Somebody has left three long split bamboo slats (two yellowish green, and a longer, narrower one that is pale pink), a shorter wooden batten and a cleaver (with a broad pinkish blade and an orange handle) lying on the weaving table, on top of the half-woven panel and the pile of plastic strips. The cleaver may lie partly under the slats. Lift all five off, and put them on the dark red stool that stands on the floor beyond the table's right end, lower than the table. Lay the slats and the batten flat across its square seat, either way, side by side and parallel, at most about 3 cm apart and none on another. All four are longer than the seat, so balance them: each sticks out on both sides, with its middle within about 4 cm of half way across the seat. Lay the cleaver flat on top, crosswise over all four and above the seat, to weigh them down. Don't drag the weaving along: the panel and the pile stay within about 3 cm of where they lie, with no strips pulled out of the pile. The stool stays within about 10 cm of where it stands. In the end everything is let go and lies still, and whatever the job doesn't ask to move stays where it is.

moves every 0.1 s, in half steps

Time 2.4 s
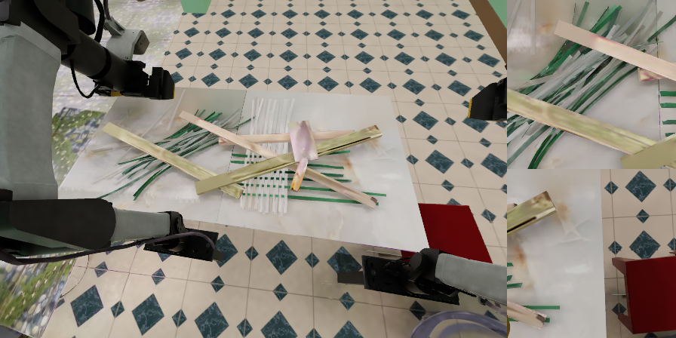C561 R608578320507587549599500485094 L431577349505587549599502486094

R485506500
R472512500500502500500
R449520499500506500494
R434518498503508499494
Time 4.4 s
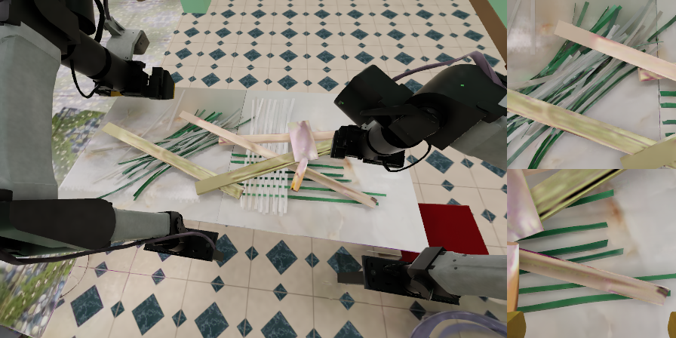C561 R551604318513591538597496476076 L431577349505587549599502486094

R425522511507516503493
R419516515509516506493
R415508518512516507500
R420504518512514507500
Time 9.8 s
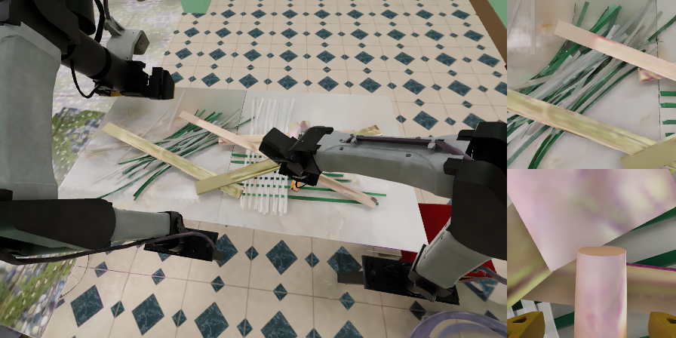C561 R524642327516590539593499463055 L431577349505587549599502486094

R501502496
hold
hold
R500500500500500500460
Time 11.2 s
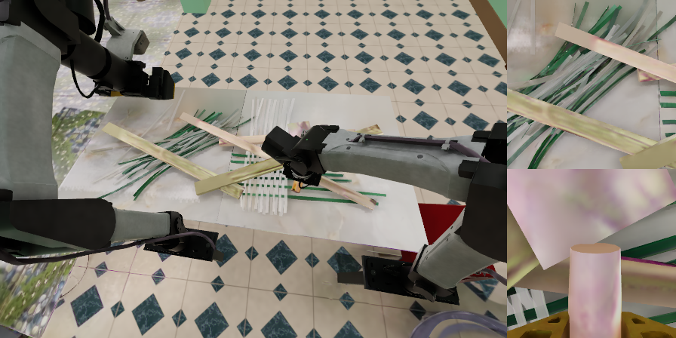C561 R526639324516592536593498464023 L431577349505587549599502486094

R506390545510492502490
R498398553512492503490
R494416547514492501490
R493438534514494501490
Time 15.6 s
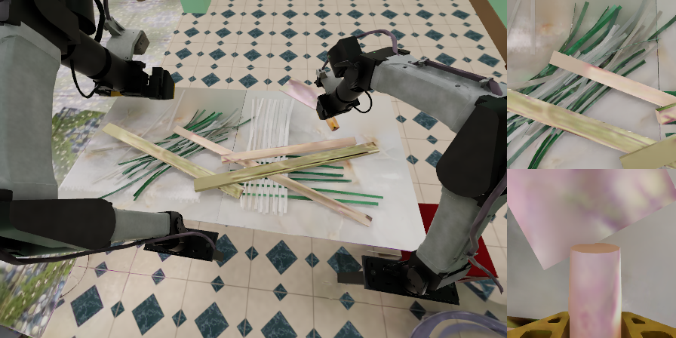C561 R549626373492592539593492536023 L431577349505587549599502486094

R490548548490450509490
R492558546493450508490
R492568548493448508490
R486568546494452510490
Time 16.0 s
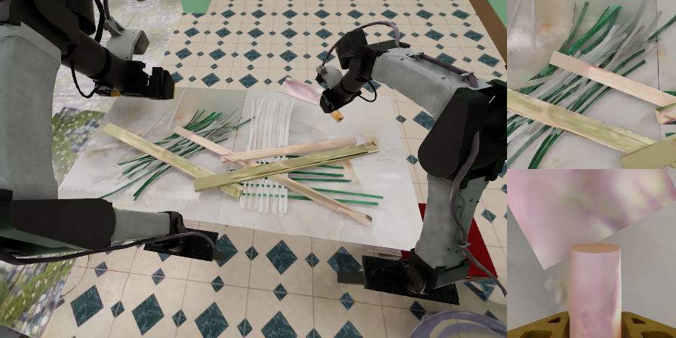C561 R553630383488592538585490552023 L431577349505587549599502486094

R485582528491460512490
R479584511489468513490
R469580507490472513490
R467572508493476517490
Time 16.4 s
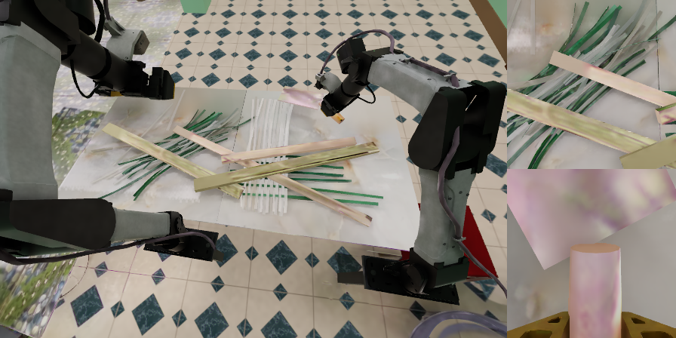C561 R555638386486593534578489561023 L431577349505587549599502486094

R467564506493480517490
R471558502492484516490
R472562495490486515490
R470562495487488516490
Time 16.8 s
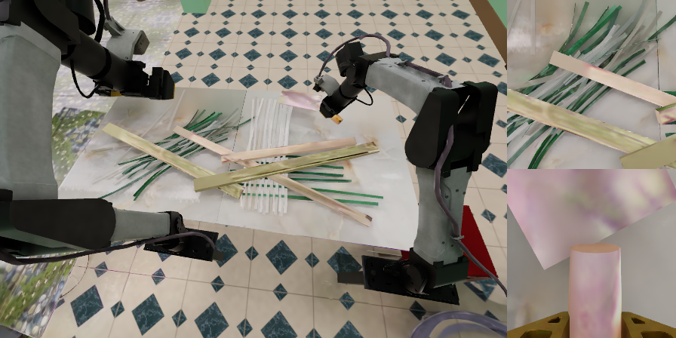C561 R555641388485593535576489564023 L431577349505587549599502486094

R471560493487488516490
R471562491487490516490
R471560493487490516490
R471554493487490516490
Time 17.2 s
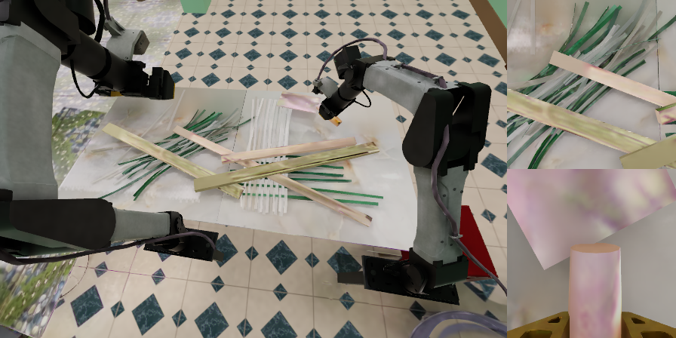C561 R555644388485593533576489564023 L431577349505587549599502486094

R471550493489490517490
R471546491489490517490
R472544489489490517490
R471544491489490517490
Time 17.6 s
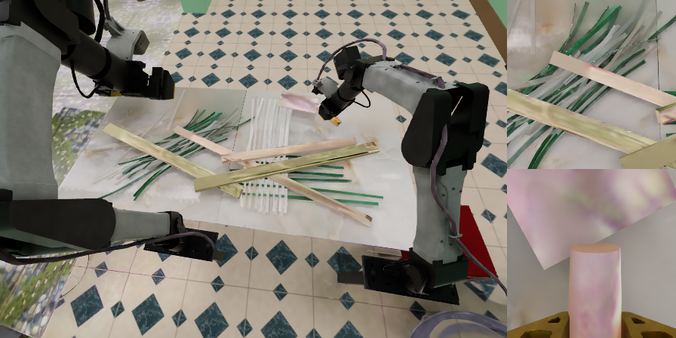C561 R555644388484593533576490564023 L431577349505587549599502486094

R471546491489490517490
R474540490490490515490
R477534487489492511490
R482528484491494505490
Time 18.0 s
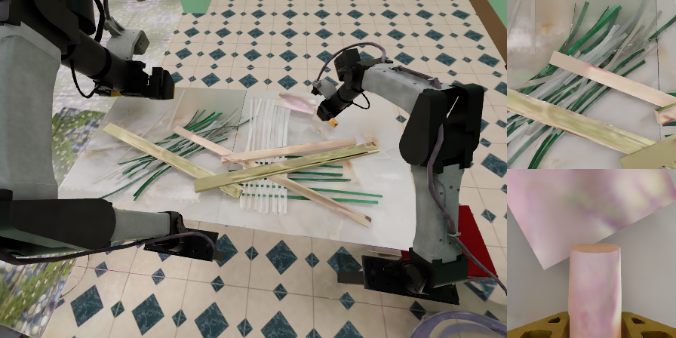C561 R553647389478592531576496565023 L431577349505587549599502486094

R489524485493494502490
R494520487494496500490
R496520488494498498490
R500518489
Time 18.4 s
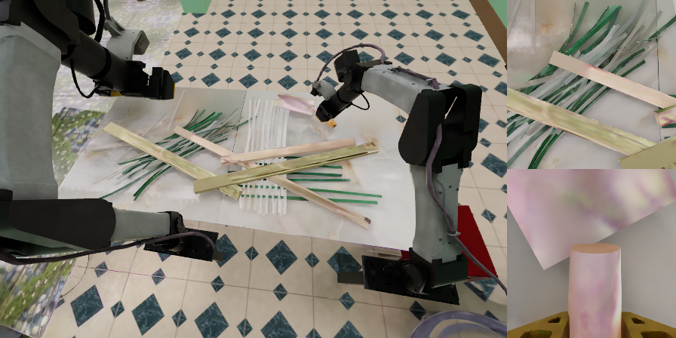C561 R552647388476592530575498566023 L431577349505587549599502486094

R502514490
R502514490
R502514490
R502514490
R501512492
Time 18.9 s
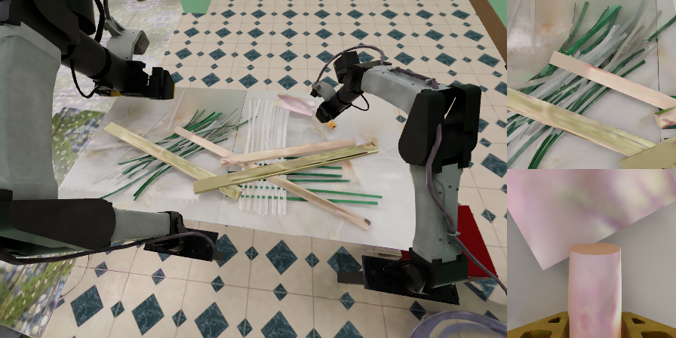C561 R552648388476592529575499566023 L431577349505587549599502486094

R500508496
R500506496
R500506496
R500506496
R500506496
R500506496
R500506496
R500506496
R500506496
R500506496
R501502498498500499540
R499500502500500500540
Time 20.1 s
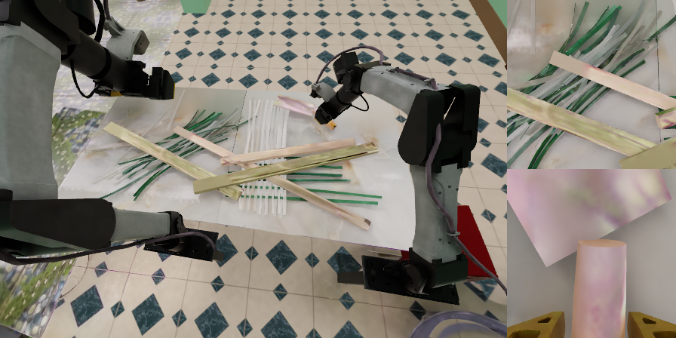C561 R552649387477593529574498567032 L431577349505587549599502486094

R499496504502500501529
R503478514505504504500
R507468520509508506500
R508466523508508507500
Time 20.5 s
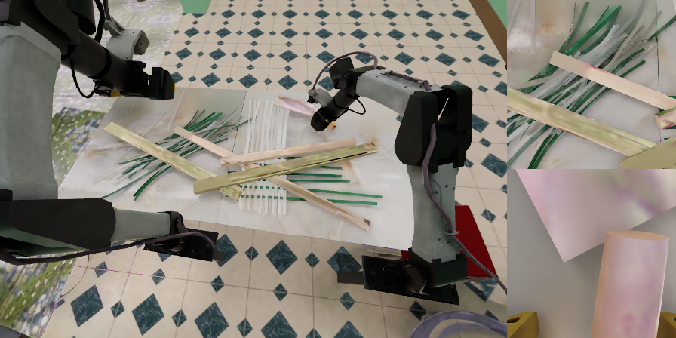C561 R551653385478594525572499569061 L431577349505587549599502486094

R505422532518508509500
R503378542528508511500
R501358537528506511500
R501362535528506511500
R500348532530504512500
R496356516518498509500
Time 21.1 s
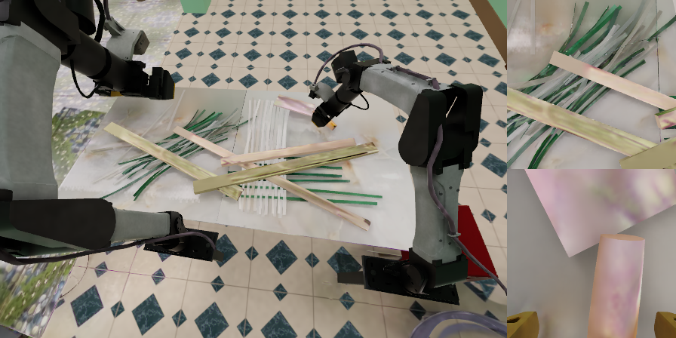C561 R551646385478594526572498569061 L431577349505587549599502486094

R492364499506494507500
R475352492511482511500
R459354488516470513500
R448378473516460515500
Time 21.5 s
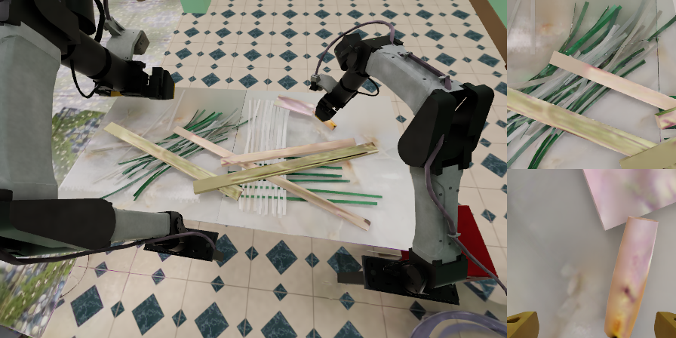C561 R549634379477596518564501577061 L431577349505587549599502486094

R442388466519454518500
R443402460521452519500
R444404452520452521500
R444414446518450520496
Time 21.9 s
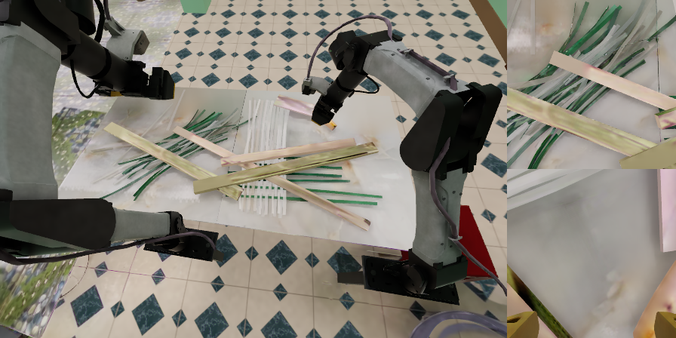C561 R541629372469594512543503590061 L431577349505587549599502486094

R444424446516450519500
R445430444514450519495
R446432442512452518500
R449430443512454520500
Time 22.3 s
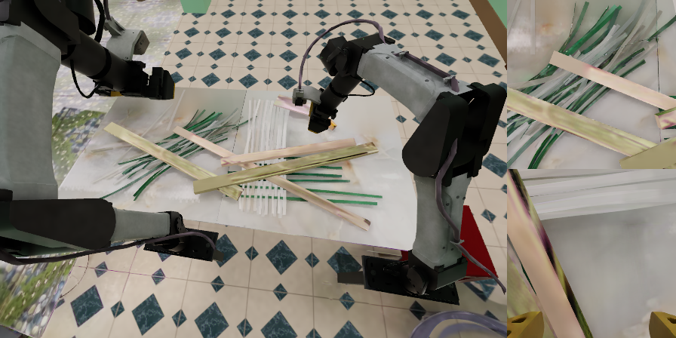C561 R534628363464593503521504598056 L431577349505587549599502486094

R453428449512458520500
R462430461512466520500
R467432470512472518500
R474434474512478518500
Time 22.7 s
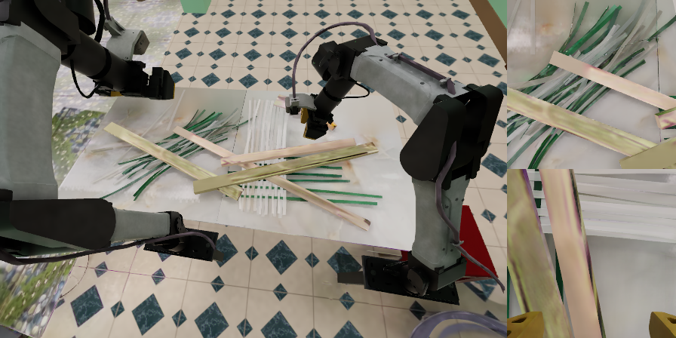C561 R528627355461592494498506600056 L431577349505587549599502486094

R477434478510482517500
R479434481510486517500
R481436484511488515500
R483436489511492515500
